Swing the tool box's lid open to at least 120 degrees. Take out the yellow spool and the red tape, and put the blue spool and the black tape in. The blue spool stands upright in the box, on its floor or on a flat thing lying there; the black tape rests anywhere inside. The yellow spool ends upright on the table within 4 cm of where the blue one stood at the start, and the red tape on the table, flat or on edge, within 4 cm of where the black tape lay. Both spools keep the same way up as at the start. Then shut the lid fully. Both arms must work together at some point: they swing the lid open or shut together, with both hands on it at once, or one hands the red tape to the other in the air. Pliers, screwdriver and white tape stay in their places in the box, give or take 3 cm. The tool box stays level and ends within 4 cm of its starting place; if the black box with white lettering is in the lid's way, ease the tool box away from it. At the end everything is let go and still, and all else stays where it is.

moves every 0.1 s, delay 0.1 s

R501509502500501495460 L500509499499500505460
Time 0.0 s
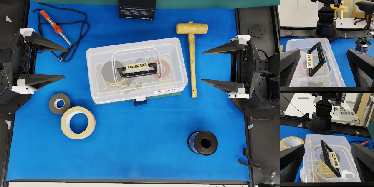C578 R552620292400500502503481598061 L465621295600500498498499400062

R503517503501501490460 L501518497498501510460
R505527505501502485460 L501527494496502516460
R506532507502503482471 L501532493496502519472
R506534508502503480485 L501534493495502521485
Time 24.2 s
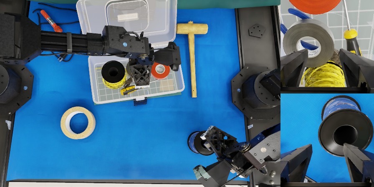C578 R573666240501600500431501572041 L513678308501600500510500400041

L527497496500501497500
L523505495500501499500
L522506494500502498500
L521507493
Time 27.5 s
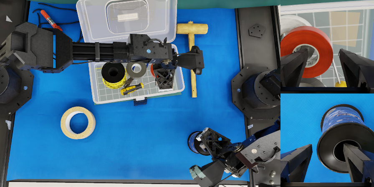C578 R572674239500600499431501572041 L533685307510599500507500400041

R504510504 L496510501
R504507504 L496508501
R503505504 L496506501
R504505504 L495505501
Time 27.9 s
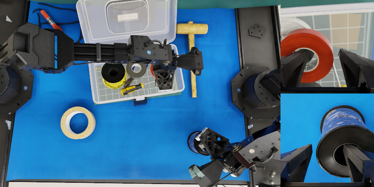C578 R572676239500600499431501572041 L533687307510599500507500400041

R504505504 L496504501
R502503502 L496505501
R501502501 L498502500
hold
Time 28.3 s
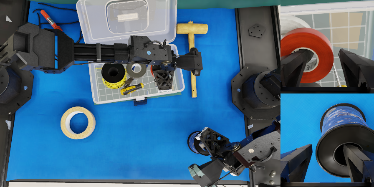C578 R572676240501600500431501572041 L533688307510600500507500400041

hold
hold
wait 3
R500500500500500500460 L500500500500500500460
R500500500500500500460 L500499501501500500460
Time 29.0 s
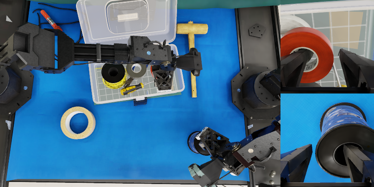C578 R573677240501600500431501572034 L533688307509600500507500400034

R500499500500500500474 L499499501501500500474
R500499500500500500475 L499500500500500500479
R500500500500500500475 L500499501500500500479
R500499500500500500475 L500499500500500500479
L501488499
L501478500
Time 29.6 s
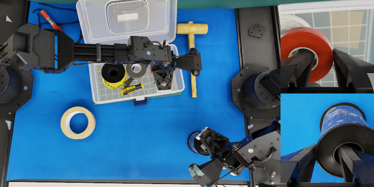C578 R573677240501600500431501572026 L532688307509600500507500400022

L502465500
L506452501
L507454500500500496490
L499453499500501495490
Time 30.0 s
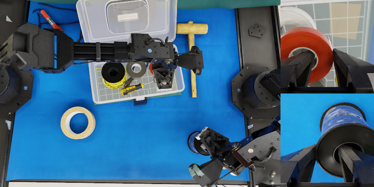C578 R573677240501600500431501572026 L531682306505600500507500400022

L491454495500502496490
L484461493500503496490
L479473492500505498490
L477483490500506498490
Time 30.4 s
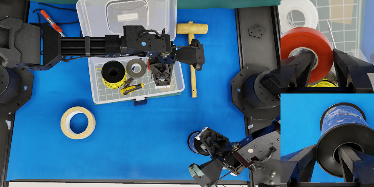C578 R573677240501600500431501572026 L527671306507600500506500400022

L476489489500506498490
L476491489500505498490
L474492490500505498490
L472492489500505498490
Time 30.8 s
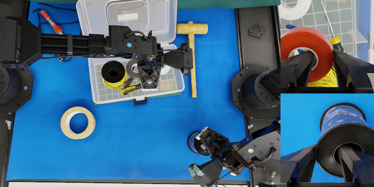C578 R573677240501600500431501572026 L518669303507600500501500400022

L471493489500506498490
R500492500 L469493488500506498490
R500485500 L468494487500507498490
R499471499 L466495486500507498490
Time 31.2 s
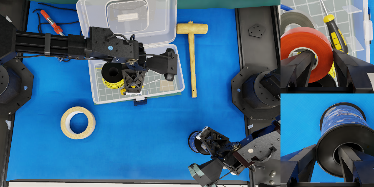C578 R573677241502600502431501572026 L508668300508600499495500400022

R496459496498500502490 L465496486500507499490
R494452495497500503490 L463496486500507499490
R495451497498500503490 L462497485500507499490
R495464496497500503490 L475498490500505499490
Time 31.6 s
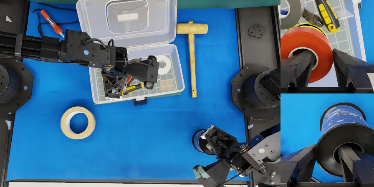C578 R574665241504600502431501572026 L495667295509600499487500401022

R491468504498503503490 L474499490500505500490
R486466511498506503490 L469500489500506500490
R486471510498506503490 L476499491500505500490
R482479519498511503490 L476500490499505499490
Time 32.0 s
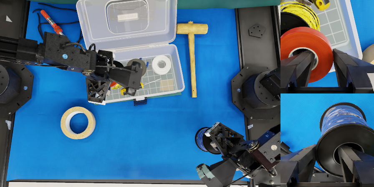C578 R573656243503600502433501574026 L484667292509600499482500402022

R478486525498515503490 L471501489499506500490
R479488523498514503490 L475502490500505500490
R478490526498515503490 L474501489500505500490
R477491528498515503490 L469503489500506501490
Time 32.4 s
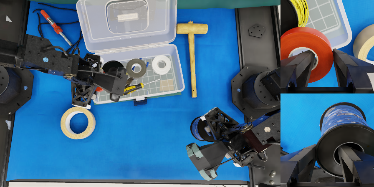C578 R568653251504600502445501583026 L475666289509600498477500403022

R479492524498513503490 L475501491500505500490
R478492527499514503490 L474502491500505501490
R476492529499515504490 L471502490500506501490
R479493525499513503490 L475503491500505501490
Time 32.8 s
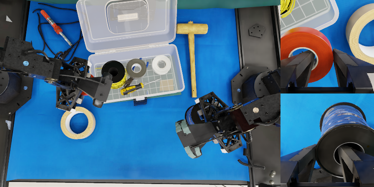C578 R562653261504600501458501591026 L466666286510599497472500404022

R477495528499515503490 L474503490500505501490
R475495530499516503490 L471504490500505501490
R477496527499514502490 L476503491500505501490
R476496530500515502490 L475504491500504502490
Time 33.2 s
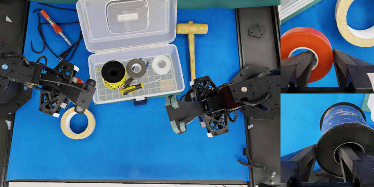C578 R557652271503600500474501597026 L456666283511599496466500406022

R475495531500516503490 L473504491500503502490
R476495530500515503490 L475504491500502502490
R475495533500516503490 L474506491
R474495534500517502490 L473508492
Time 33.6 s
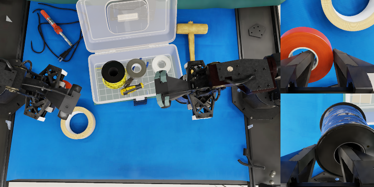C578 R550652281503600500491501600026 L448666280511599495463500407022

R475495533500516502490 L475509492
R475494535500516503490 L481518494501501503490
R474495536501516503490 L485527496501501503490
R479495529501513503490 L490526498
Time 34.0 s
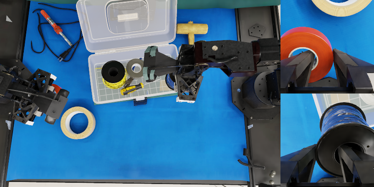C578 R543652292503600499510501600026 L440669278511599495462499407022

R478495530500507502490 L495528499
R476495533500503503490 L498531500
R481494527500502503490 L498525500502500503490
R484506523501501503490 L498525501502500503490
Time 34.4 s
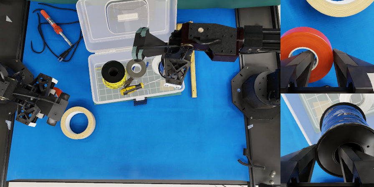C578 R537653302503600499518501598026 L439677277511599495462499407022

R485516519501500503490 L497529500501500503490
R487513514501500503490 L497524501
R492515510 L498521501
R496518506 L498521501
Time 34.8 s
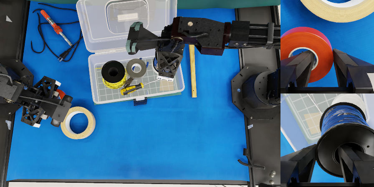C578 R534658307502600499519501598026 L439683277511599495462500407022

R498520504 L497521500
R499517503 L496518501501500503490
R499513503 L497515501
R499511503 L496513501501500503490
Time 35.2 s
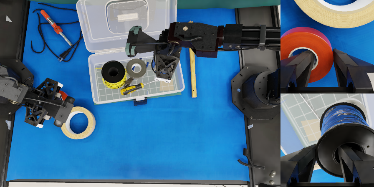C578 R533665307502600499519501598026 L439688277511599495462499407022

R499509503 L497512501
R499507503 L496511501501500503490
R499506503 L496511501501500503490
R499506503 L496511502501500503490
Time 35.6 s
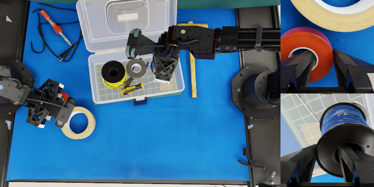C578 R533669308502600499519501598026 L439690277511599495462499407022

R499506503 L496511502501500503490
R499504502 L496509501501500503490
R499501503 L495508501501500503490
R499499502 L495506501501500503490
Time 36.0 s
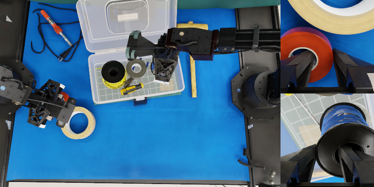C578 R533671308502600499519501598026 L440692277511599495462499407022

R499499503 L496506501501500503490
R499499503 L495506501501500503490
R499498503 L496506501501500503490
R499499502 L496505501
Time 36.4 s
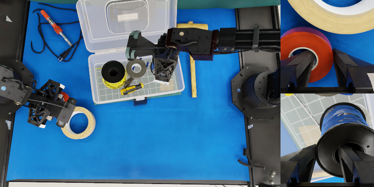C578 R533671308502600499519501598026 L439693277510599495462499407022

R500499502 L498502501
R500499502
R500499502
R500499502
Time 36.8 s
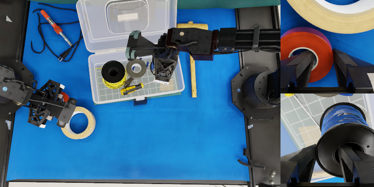C578 R533671308501600499519501598026 L439693277509600496462499407022

R500498501
R500498501
hold
hold
hold
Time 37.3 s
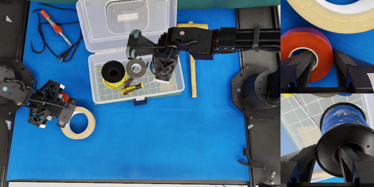C578 R533671308501600499519500598026 L438693277509600496462499407022

hold
hold
R500499499500500500516 L500500500500500500520
R499499499500500500516 L500500499500500500520
R500499500500500500514 L500500500500500500516
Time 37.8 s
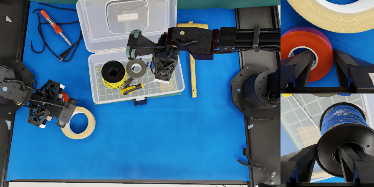C578 R533671308501600500519500598033 L438693277509600496462499407032

hold
hold
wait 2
R499492500 L500495500
R499483500 L500491500
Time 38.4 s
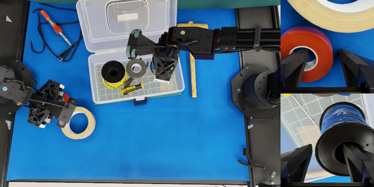C578 R533671308501600500519500598040 L438693277508600496462499407040

R494471499500498502500 L500483500
R488462497500497504500 L501478500
R475473494500496504500 L503477499499500496500
R465486490500496504500 L505478499498500493500
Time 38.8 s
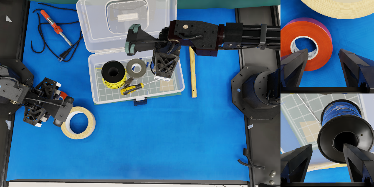C578 R531662309500600500518500598040 L436689278507600496462499407040

R471498489500496502500 L506484498498500494500
R470504488500496501500 L504487498498500493500
R465506488500497502500 L503486498497500492500
R472506490500497501500 L502489499497500494500
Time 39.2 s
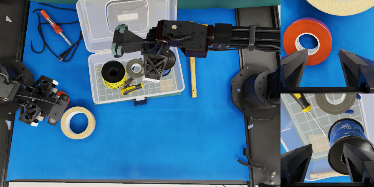C578 R521660306497600500514500599040 L437683278514599494462500407040

R471506489500497502500 L502488500498500494500
R465506488500497502500 L501485500498500493500
R460506487500497503500 L502480500497500492500
R463506487500497502500 L502480499497500493500
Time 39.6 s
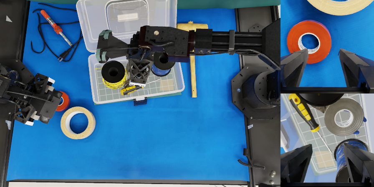C578 R510662304495600500511500599040 L438679278523597491462500407040

R473504490 L502485500498500495500
R478502491500498502500 L502485499498500495500
R479502493 L504484499498500495500
R480502493 L504484499498500495500
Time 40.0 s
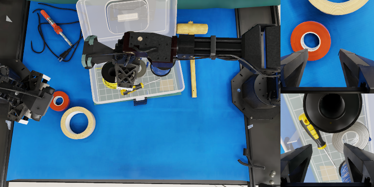C578 R501663301493600500508500600040 L437674278528595488462500407040

R483501493500499502500 L506484498498500495500
R489500494 L507487498499500496500
R491500494 L507488498499500496500
R490500495 L506488498499500496500
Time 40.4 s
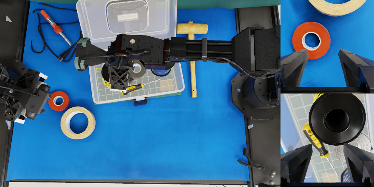C578 R497664300492600500507500600040 L437671278531594487462500407040

R489501494500499501500 L506487498498500496500
R488500494 L507486498498500495500
R489500494 L507487498498500495500
R491499494 L507488498498500496500
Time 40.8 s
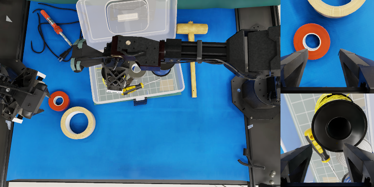C578 R494665300492600500507500600040 L437669278534593486462500408040

R494499495 L506490498499500497500
R496498495 L506492499
R497499496 L506493499
R497499497 L506493499
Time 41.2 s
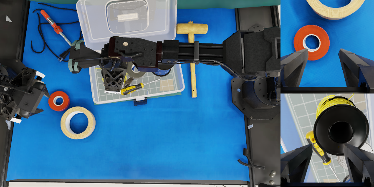C578 R493665299492600500506500600040 L437668277535592485462499408040

R497498497 L506493499
R497499497 L505496499
R499499497 L503497500
L502499500
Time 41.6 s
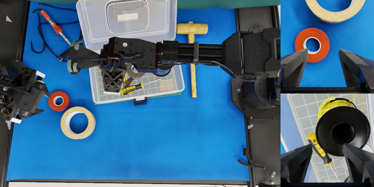C578 R492665298491600500506500600040 L438666277537592484462500408040

hold
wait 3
R498506500500499500500
R497513499
R497518498
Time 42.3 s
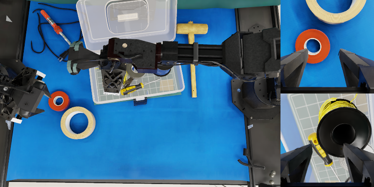C578 R492665298490600500506500600040 L439666277537592484462500408040

R498519499
R500518499
R502517498
R503514498
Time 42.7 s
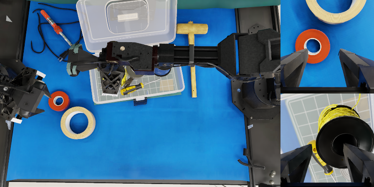C578 R490670298489599500506500600040 L439666277537592484462500408040

R503514498
R503514498
R503514499
R503514499
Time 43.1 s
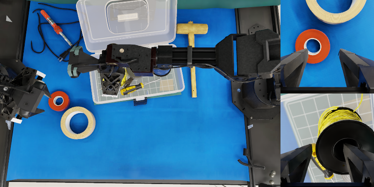C578 R490673298489599500506500600040 L439666277537592484462500408040

R503511499
R503508499
R503505499
R503505499
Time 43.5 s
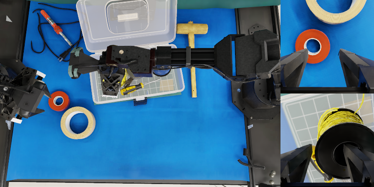C578 R490674298489599500506500600040 L439666277537592484462500408040

R504505499
R504505499
R502504499
R501502499
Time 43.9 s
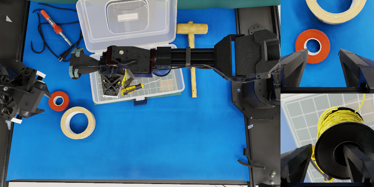C578 R490675298490600500506500600040 L439666277537592484462500408040

R501502499
hold
hold
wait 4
R500500501500500500460
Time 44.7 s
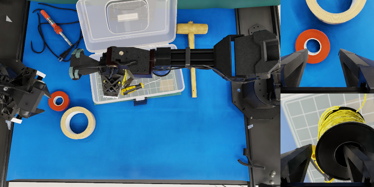C578 R490676298491600500506500600040 L439666277537592484462500408040

R500500500500500500460
R500500500500500500474
R500500500500500500476
R500500501500500500476
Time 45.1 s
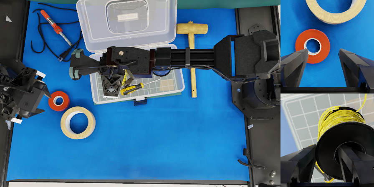C578 R491676298491600500505500600025 L439666277537592484462500408040

R500500500500500500476
R499491500
R498482500
R496468499
R491454500
R490446499500500504490
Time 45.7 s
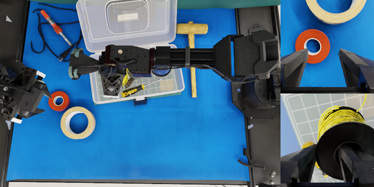C578 R491672298494600500505500600025 L439666277537592484462500408040

R491445498500500504490
R501451492500497504490
R510456486500494504490
R517463482500492504490
